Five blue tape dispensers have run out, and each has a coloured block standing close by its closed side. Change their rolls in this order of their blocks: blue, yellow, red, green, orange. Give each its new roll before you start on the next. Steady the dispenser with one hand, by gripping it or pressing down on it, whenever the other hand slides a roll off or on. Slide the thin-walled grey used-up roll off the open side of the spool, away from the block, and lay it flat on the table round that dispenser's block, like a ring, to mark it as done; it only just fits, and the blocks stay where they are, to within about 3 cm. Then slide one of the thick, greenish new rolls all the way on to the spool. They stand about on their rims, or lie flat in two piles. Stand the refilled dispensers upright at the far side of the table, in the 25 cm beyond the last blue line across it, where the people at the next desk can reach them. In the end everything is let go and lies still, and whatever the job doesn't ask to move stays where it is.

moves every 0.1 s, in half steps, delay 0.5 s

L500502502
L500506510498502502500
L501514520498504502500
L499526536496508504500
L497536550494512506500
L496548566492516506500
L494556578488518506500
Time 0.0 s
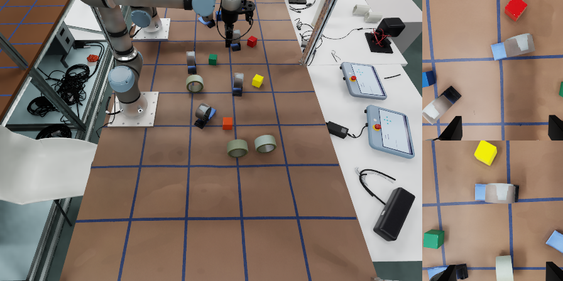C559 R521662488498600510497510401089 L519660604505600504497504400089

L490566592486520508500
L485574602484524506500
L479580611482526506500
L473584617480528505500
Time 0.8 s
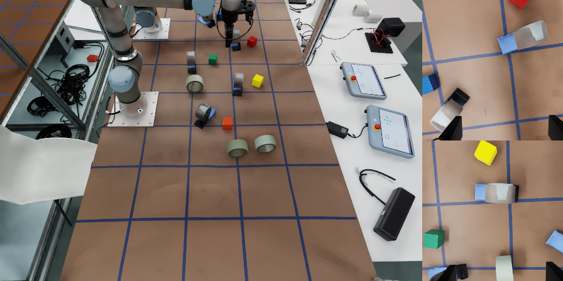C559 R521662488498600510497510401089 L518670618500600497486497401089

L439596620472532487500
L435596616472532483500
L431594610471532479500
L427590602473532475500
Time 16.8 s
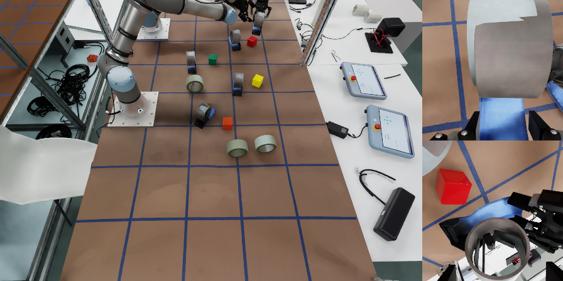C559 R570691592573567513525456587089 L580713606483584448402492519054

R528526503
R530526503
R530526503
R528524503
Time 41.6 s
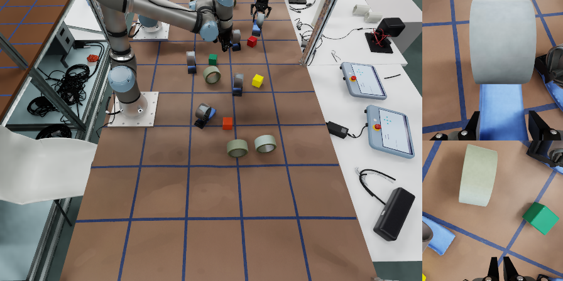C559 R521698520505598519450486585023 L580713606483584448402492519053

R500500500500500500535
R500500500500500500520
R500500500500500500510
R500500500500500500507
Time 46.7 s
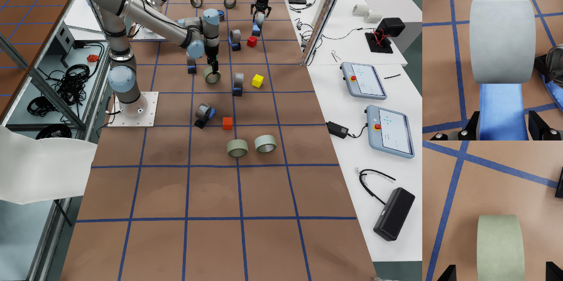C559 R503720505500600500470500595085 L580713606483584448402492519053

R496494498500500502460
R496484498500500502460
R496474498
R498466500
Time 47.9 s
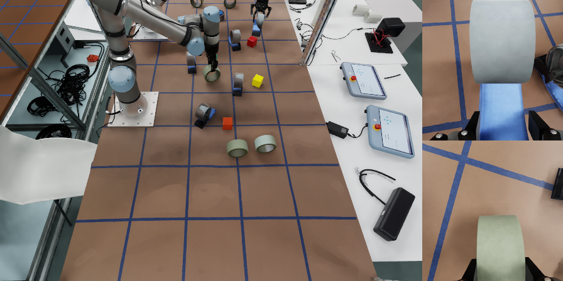C559 R503716505499600500470500595049 L580713606483584448402492519053

hold
hold
hold
hold
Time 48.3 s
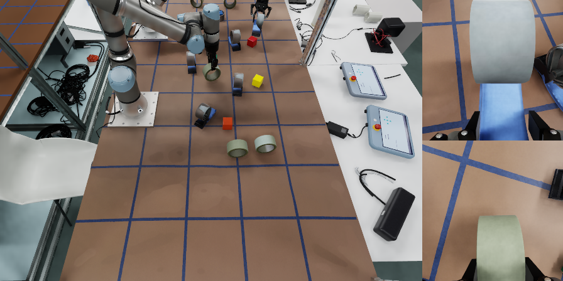C559 R503714505499600500470500595049 L580713606483584448402492519053

R508500508502498498490
R533490529506490498490
R568478564512478496490
R611462607520462491490
R648448652528448487490
R677436693536434483490
R644446662530446485490
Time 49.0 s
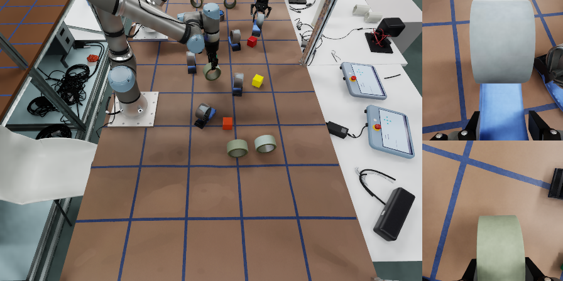C559 R503714505500600500470500595049 L580713606483584448402492519053

R653440688534438481490
R656436710535432479490
R623450673528444481490
R629444699531436479490
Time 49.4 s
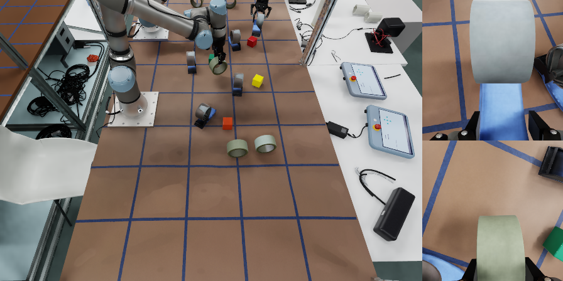C559 R515710516503600508457494590049 L580713606483584448402492519053

R624442713533432475490
R622438733537426471490
R591452688529440477490
R579454684529442475490
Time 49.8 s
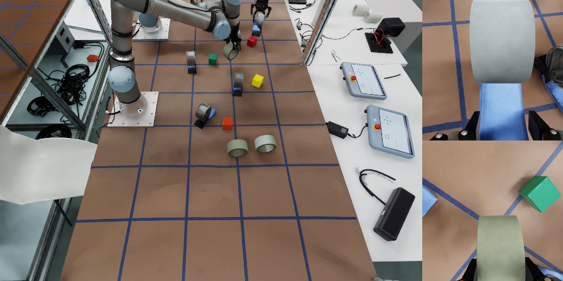C559 R535702538506597523435487575049 L580713606483584448402492519053

R563460668527448477490
R552464653525452477490
R537472623520462481490
R522482583514474488490
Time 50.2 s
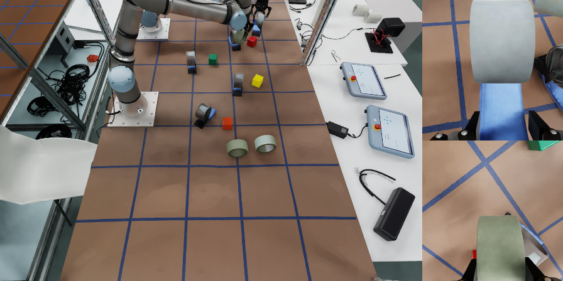C559 R550695563507592538416485552049 L580713606483584448402492519053

R511490550508484492490
R505496528504492496490
R500500514
R500502508
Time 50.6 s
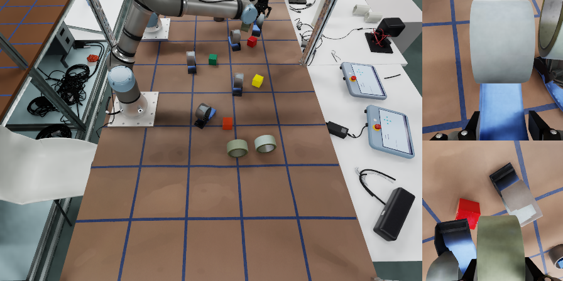C559 R559690583507586550406489531049 L580713606483584448402492519053

R500502506
R498502504
hold
hold
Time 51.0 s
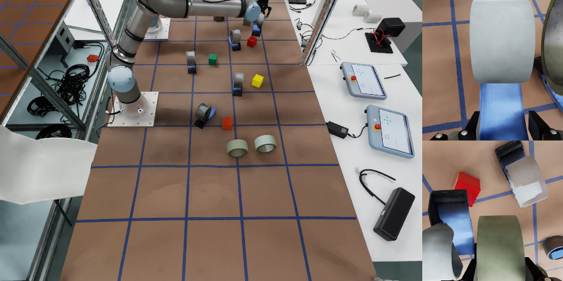C559 R561688591506584554403492522049 L580713606483584448402492519053

hold
hold
hold
R506504496
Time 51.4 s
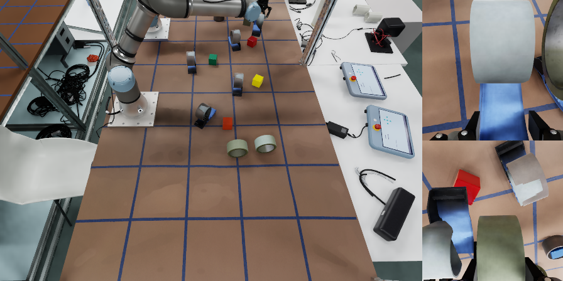C559 R561688591506584555403493522049 L580713606483584448402492519053

R510506494502500500490
R516510492504500500490
R520512491506498498490
R520510491
R518508494
R522506493
R528504491
R534500491
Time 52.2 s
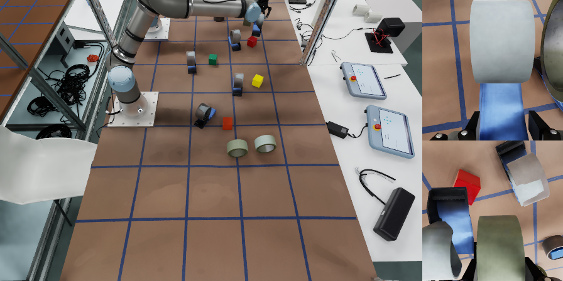C559 R562689591506583555403492522049 L580713606483584448402492519053

R538502491
R540502489
R542502489
R542502489
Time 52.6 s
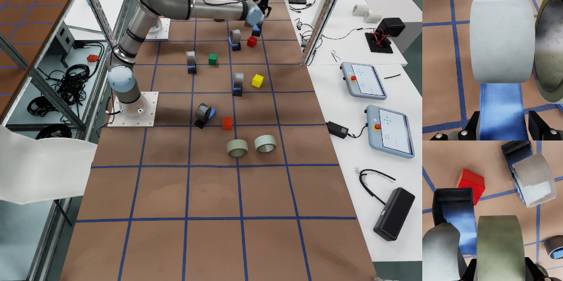C559 R564690591506582557402493521049 L580713606483584448402492519053

R542502489
R542502489
R542502489
R538502491
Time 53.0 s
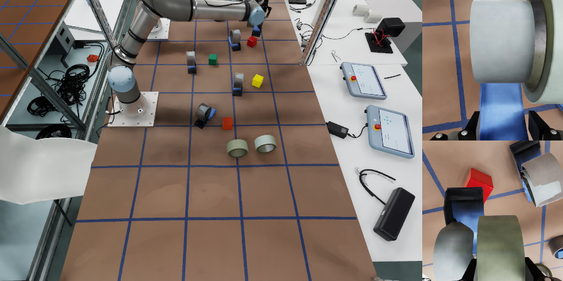C559 R568690590506582557402493521049 L580713606483584448402492519053

R534502491
R526502493
R522500493
R514504496
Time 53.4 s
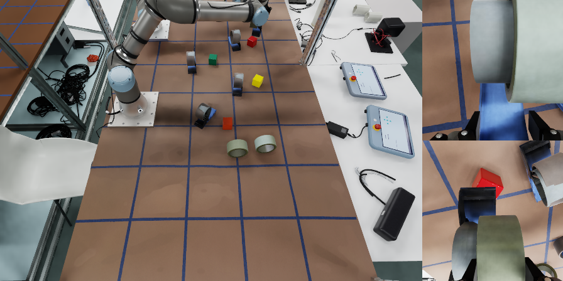C559 R573690589506582557402493521049 L580713606483584448402492519053

R510506498
R506506498500502502540
R504506498500502502540
R502504498500502500540
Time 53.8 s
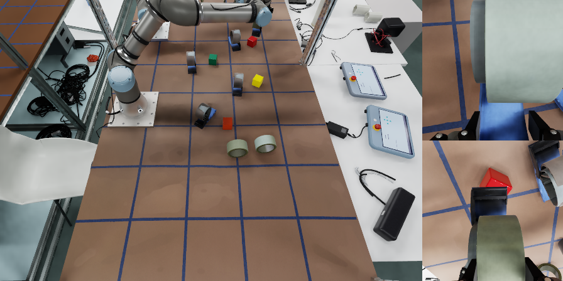C559 R576691588506582557402493521049 L580713606483584448402492519053

R502502498500500500540
R502502498500500500540
R502502498500500500525
R502492492500500500510
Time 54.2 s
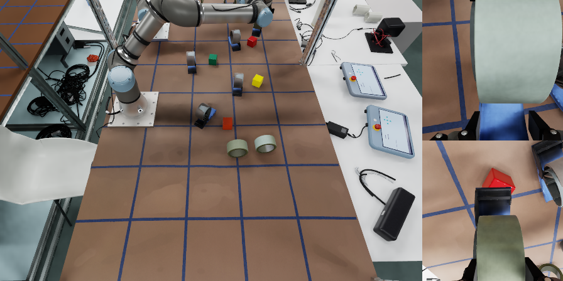C559 R578691588506582557402493521049 L580713606483584448402492519053

R500484488
R500476484
R498466482
R497462480
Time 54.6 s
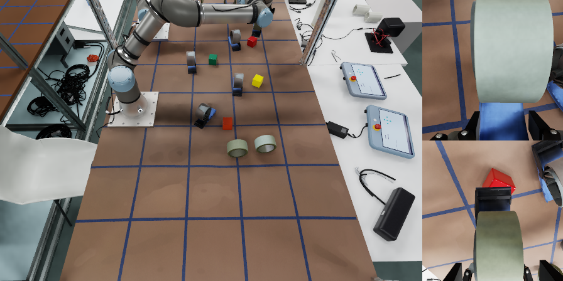C559 R578692588506582557403493521084 L580713606483584448402492519053

R497460478
R497460478
R497460478
R498468484
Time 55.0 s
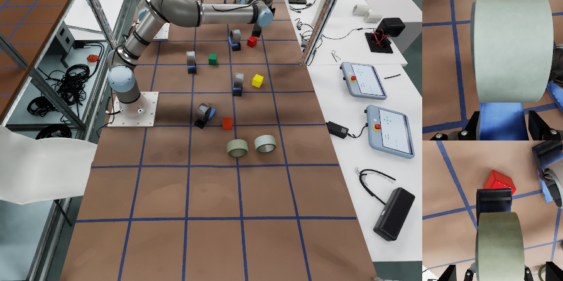C559 R578691586506582557403492521088 L580713606483584448402492519053

R498476488
R498484494
R498490496
R498492498
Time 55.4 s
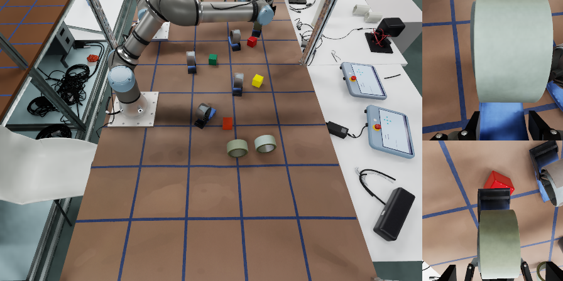C559 R578687584506582557403492521088 L580713606483584448402492519053

R498494500
R498494500
hold
hold
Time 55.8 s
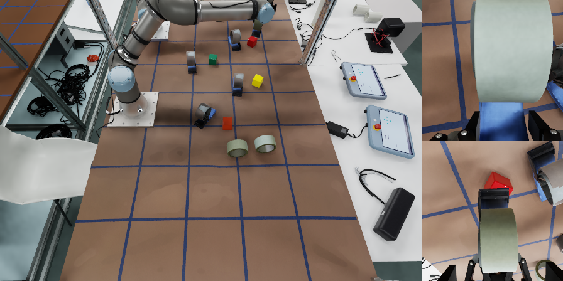C559 R578684582506582557403492521088 L580713606483584448402492519053

hold
hold
hold
hold
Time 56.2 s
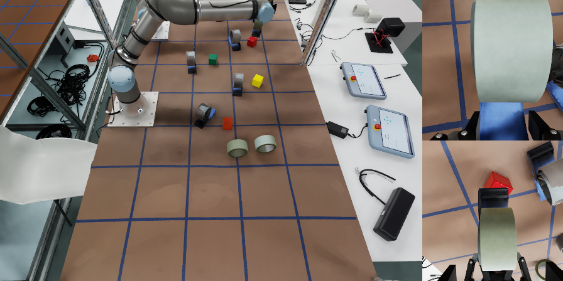C559 R577683582506582557403493521088 L580713606483584448402492519053

L506504504500496498490
L522516511502486498490
L547530525504472496490
L575546540504454494490
L598562555504438494490
L614570569502426492490
L622570579498418490490
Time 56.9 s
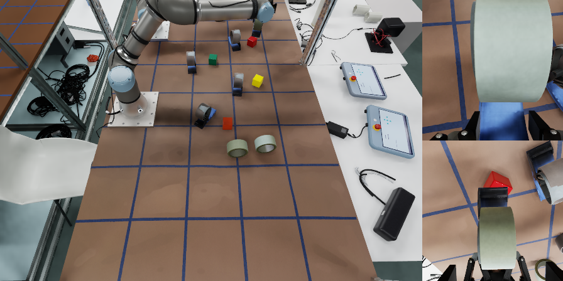C559 R577683582506582557403493521088 L580713606483584448402492519053

L620566585494416490490
L612558585490416490490
L596548579488424490490
L578538568488436490490
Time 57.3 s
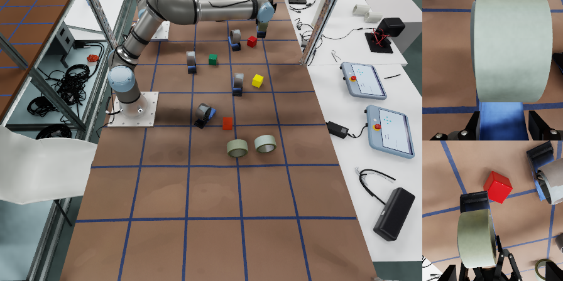C559 R577683582506582557403493521088 L588717610494585448400494502053

L555528553490452492490
L535518535492468496490
L519512520496482498490
L508508510498490500490
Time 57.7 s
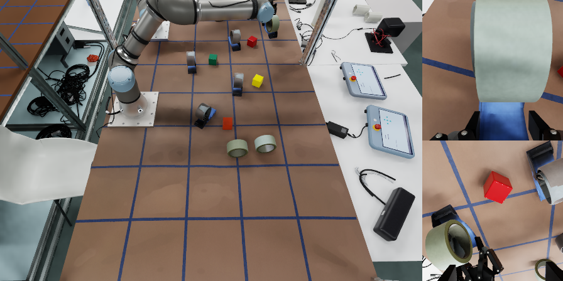C559 R577683582506582557403493521088 L603725620516584448405498468053

L504506506
L502504504
L500504502
hold
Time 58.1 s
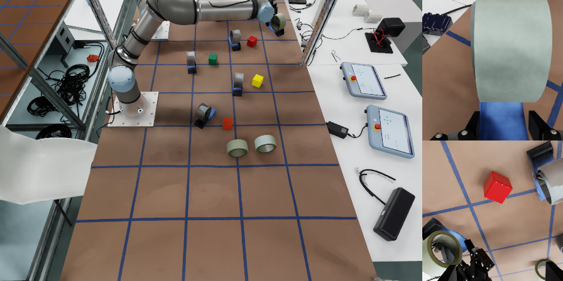C559 R577683582506582557403493521088 L611729627531581450415499447053

hold
hold
hold
hold
